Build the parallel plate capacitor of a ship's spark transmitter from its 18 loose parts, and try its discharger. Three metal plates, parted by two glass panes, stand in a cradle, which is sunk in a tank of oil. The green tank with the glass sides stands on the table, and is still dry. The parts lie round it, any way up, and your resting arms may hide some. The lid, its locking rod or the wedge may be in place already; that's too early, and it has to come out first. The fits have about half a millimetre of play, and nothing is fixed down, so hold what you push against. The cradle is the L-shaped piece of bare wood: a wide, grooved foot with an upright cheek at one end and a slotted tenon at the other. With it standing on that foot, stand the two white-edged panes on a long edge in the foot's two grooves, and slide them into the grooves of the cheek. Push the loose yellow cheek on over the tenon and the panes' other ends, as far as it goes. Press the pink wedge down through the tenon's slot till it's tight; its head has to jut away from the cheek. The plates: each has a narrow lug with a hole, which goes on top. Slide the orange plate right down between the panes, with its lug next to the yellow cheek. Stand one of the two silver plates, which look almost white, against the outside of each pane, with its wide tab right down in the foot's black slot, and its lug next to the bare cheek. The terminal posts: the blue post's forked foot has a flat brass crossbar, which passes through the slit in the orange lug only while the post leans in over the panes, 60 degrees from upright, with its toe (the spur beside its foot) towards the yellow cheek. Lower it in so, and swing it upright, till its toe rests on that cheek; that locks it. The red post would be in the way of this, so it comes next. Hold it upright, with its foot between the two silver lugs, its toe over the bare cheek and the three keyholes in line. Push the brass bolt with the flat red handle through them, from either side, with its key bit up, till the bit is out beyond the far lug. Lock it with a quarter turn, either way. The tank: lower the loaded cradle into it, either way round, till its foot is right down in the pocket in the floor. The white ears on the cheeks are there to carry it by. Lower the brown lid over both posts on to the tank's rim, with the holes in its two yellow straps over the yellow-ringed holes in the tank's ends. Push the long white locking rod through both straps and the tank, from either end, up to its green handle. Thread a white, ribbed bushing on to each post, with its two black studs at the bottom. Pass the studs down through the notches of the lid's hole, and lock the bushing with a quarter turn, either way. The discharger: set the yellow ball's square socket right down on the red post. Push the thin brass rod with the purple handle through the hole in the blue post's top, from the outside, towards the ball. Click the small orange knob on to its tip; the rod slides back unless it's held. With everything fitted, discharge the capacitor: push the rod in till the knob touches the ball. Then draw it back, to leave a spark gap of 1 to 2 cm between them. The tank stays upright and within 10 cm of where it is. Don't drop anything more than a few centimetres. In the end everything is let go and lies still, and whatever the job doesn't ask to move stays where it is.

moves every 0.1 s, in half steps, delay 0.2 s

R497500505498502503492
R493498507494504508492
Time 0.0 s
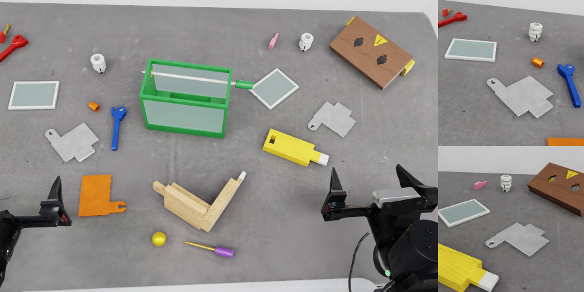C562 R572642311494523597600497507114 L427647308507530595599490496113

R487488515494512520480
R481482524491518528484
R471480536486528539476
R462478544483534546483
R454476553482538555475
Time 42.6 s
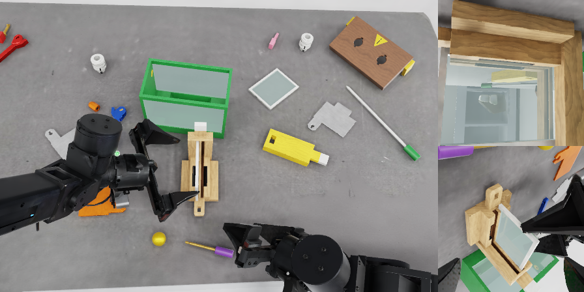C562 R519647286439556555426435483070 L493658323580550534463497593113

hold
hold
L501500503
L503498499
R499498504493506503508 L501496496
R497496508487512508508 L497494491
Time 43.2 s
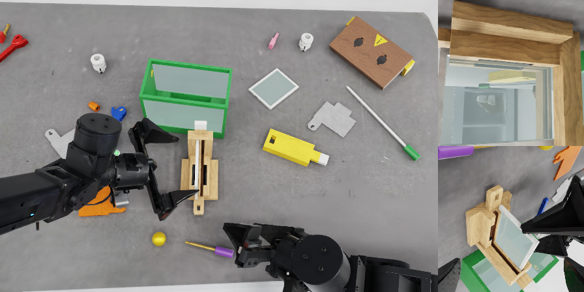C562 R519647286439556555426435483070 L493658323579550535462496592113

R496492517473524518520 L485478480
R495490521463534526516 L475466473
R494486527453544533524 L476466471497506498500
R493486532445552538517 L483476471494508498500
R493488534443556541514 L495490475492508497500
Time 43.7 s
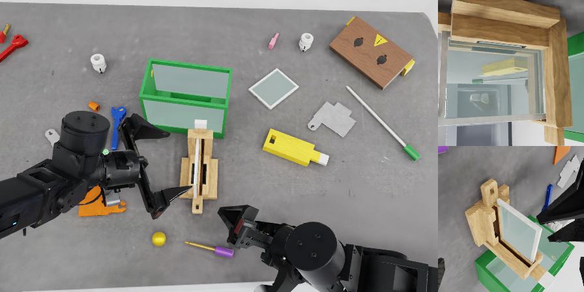C562 R518644290442559556435425512100 L488651322578550539459493591113

R495490535443558544506 L504498481492508497500
R494492537443558544500 L506498485495508497500
R494490537446560543500 L507498486497506498500
R496490538446560543500 L507498486498506496500
R497492539446562543500 L506498487497506498500
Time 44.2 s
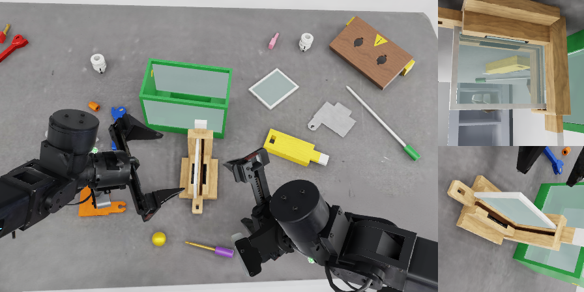C562 R515639299449565555479428566113 L486650321578551538460494591113

R499496540448562544500 L505498489497504498500
R501496542449562543500 L505500493
R501496544452564542500 L504498498
R501498544452564542500
R504500544453564543500
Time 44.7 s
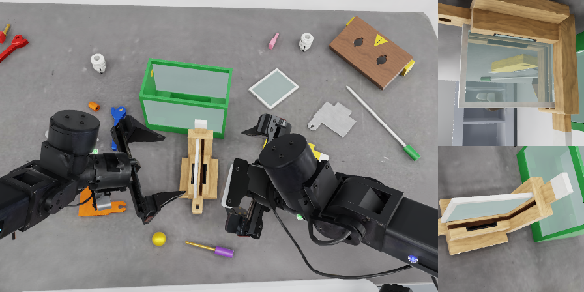C562 R514636311454571554538461584113 L487650319579551535462495592113

R506500545453566543500
R507502546455566542500
R509504547455568542500
R512508547457568541500
R513510548457568541500
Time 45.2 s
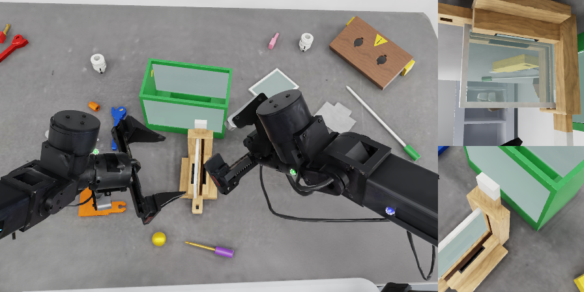C562 R515634324458575551582507556113 L487650319579551535462495592113

R515514549457568541500
R517516550458570539500
R519518550458570539500
R521520551461572539500
R524522550461572539500
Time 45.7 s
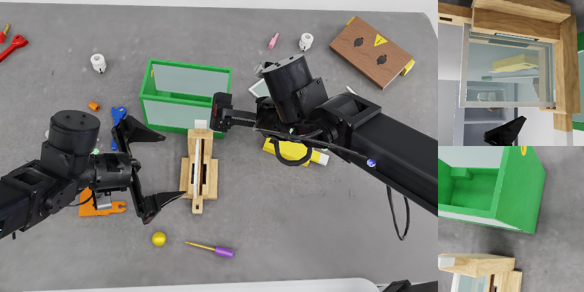C562 R520636338462579549589545498113 L487650319579550535462495592113

R527522550461572539500
R531524550461572539500
R532526549462572537500
R533528547461572536500
R534528545461572536500
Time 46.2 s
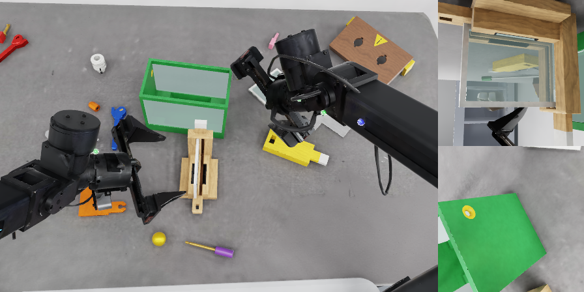C562 R527641351465581546554558439113 L487650319579550535462495592113

R540530544462572537500
R541532543463574536500
R544534542463574536500
R545534541462574537500
R548536540461574536500
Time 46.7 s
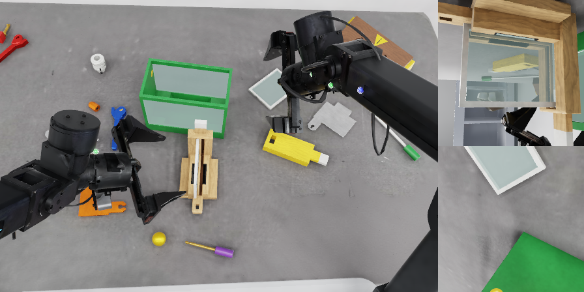C562 R537646362466584543492544410113 L487650319579550535462495592113

R547538537462574534500
R545538531466568532500
R542534524468560529500
R530528516475544522500
R522524507481530514500
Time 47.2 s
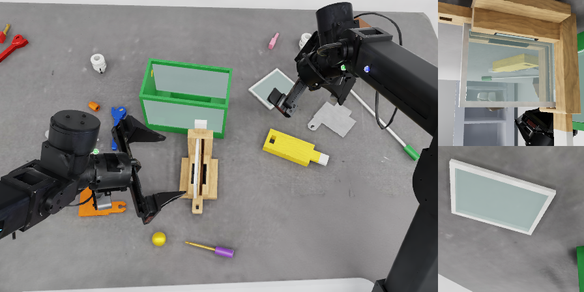C562 R548653371467585541437512424113 L487650319579550535462495592113

R510518500488516507500
R503514495492506504500
R502514494494502501500
R500514493
R502514494
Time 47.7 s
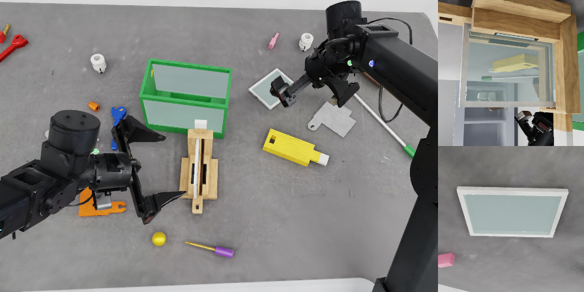C562 R550654373467586540427503432113 L487650319579550535462495592113

R501514496
R502510497
R502508497
R501504498
hold
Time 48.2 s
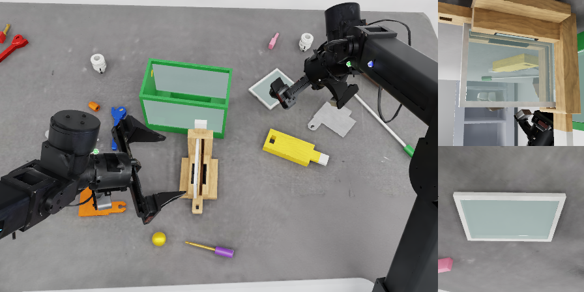C562 R550655372467586538427502432113 L487650319579550535462495592113

hold
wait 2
R498510503
R494520508
R490536518500502500500
R487542523
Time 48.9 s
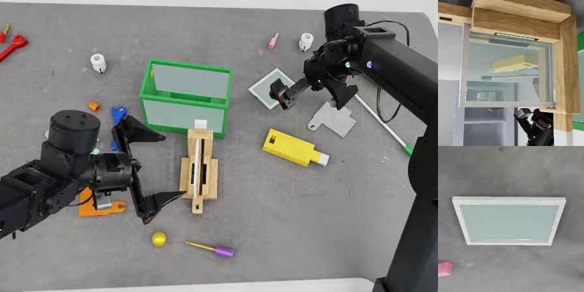C562 R550658372467587538426502432113 L487650319579550535462495592113

R488528518
R490520518502500501500
R492520519
R491524516501502498500
R493514510
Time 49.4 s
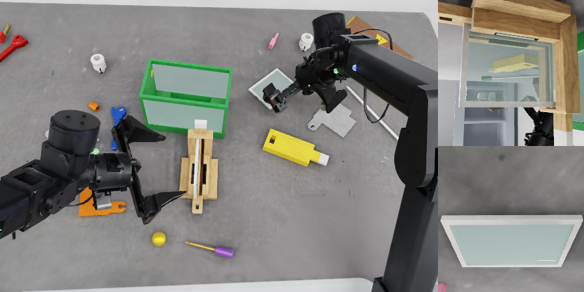C562 R548666376468587537426501433113 L487650319579550535462495592113

R492508512
R495508511
R496512509
R494510508
R493510510
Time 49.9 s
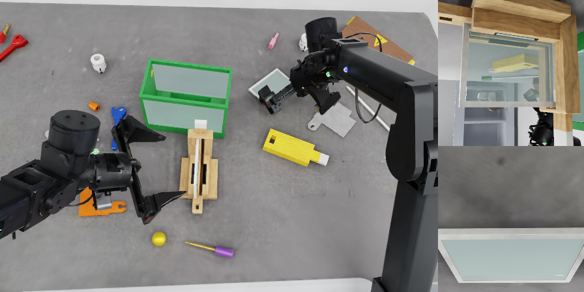C562 R547670377469588537425501434113 L487650319579550535462495592113

R493510510
R497508508
R501508503
R500508500
R500508500
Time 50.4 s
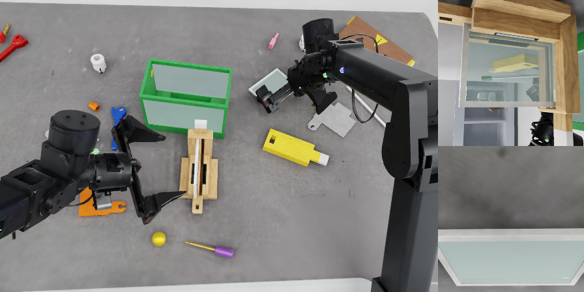C562 R546671379468587538425501434113 L487650319579550535462495592113

R500508500
R501508498
R501506498
R501506498
R503506499
R501506498498500499460
R504506498498500499460
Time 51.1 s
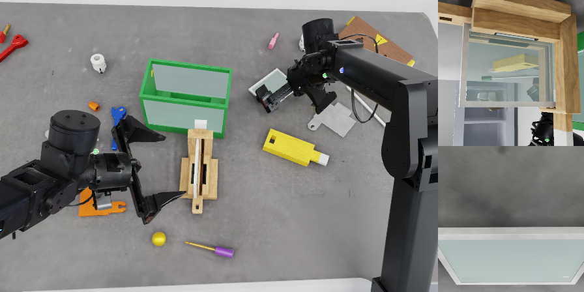C562 R546671379468587538425502434113 L487650319579550535462495592113

R507506497499500497460
R505506496498500499460
R505506496498500499460
R503506495
R502506497
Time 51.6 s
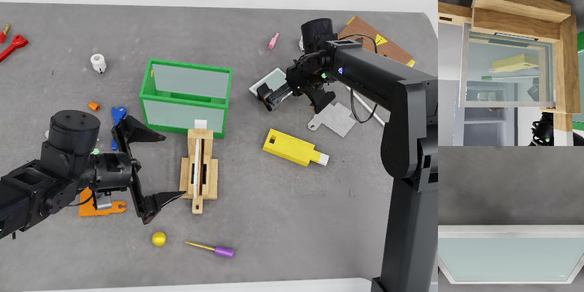C562 R545671379467586538425501433100 L487650319579550535462495592113

R502506497
R505506496
R504504498
R502506497
R502506497
R502504497
R503498495 L501500496504504505500
R503490495 L503500492509508511500
R501464488502492497490 L503500485520516524500
R497440479503484495490 L505502479531522533500
R488406460513470495490 L503504471540528544500
R478380451521456497490 L503506468546532553500
R470376434527444496490 L500506468550536558500
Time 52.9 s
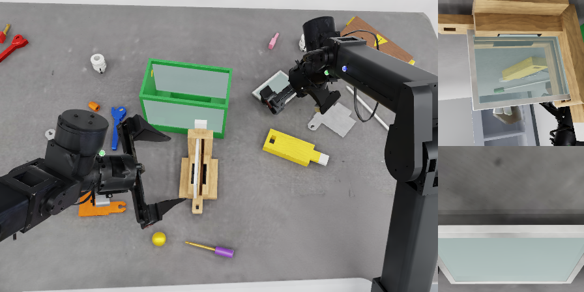C562 R547665374470589535431505428100 L490649315574558534478473594113

R468384420529436493490 L498506467551538559500
R468406420533430491490 L495506468551536559500
R465420427536426493490 L496504471551536559500
R461444440539422493490 L496502473551536559500
R457456449542420492490 L496500473551536559500
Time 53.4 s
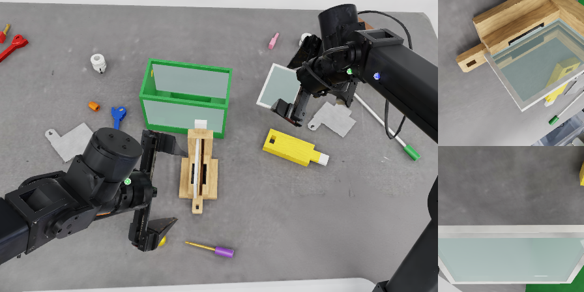C562 R542644357460585535473526407100 L492649306557572541524438575113

R456464455547420491490 L494500474553536558500
R455464459551422493490 L495498475553536558500
R457462461554422496490 L494496477554534559500
R458462462556422497490 L494494477554534559500
R459462460557422498490 L496494478554534559500
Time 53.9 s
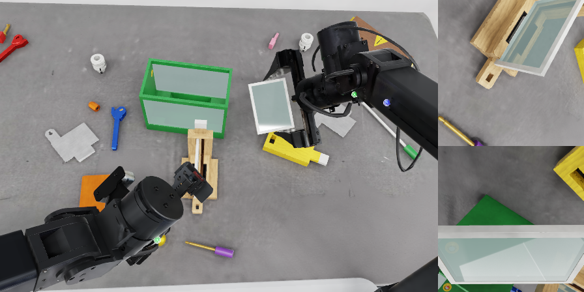C562 R534642346448580530531551420100 L495648297540572556569436532113

R461462458559422499490 L496494478554534559500
R462462457560424500490 L496492478554534559500
R463462455562424501490 L496492478554534559500
R463464455564426502490 L496490481549530553500
R466464455565426504490 L498490482544526545500
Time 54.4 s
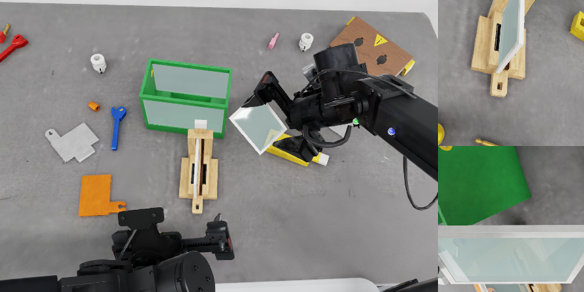C562 R527640333435573523570569479100 L496648289530559575595474483113

R466464455567428505490 L498490489533518533500
R467464453569428506490 L496492495523512523500
R468464451569430509490 L496494499513506513500
R471464451568430510490 L496498502507502507500
R466472455571430513490 L495498504505500503500
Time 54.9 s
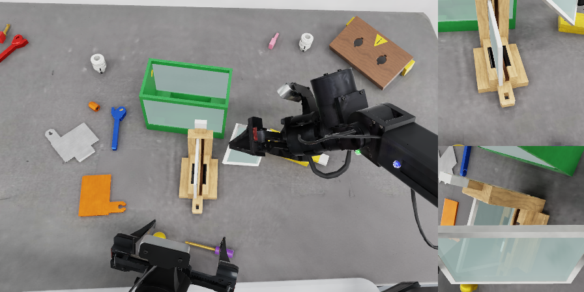C562 R522640321427567517567563540100 L497647286530550581595496468113

R462480460573430514490 L495498504
R452494472573432514490 L493498503
R442504482574434516490 L493498503
R436518490570440519490 L496498502
R434522494564446520490
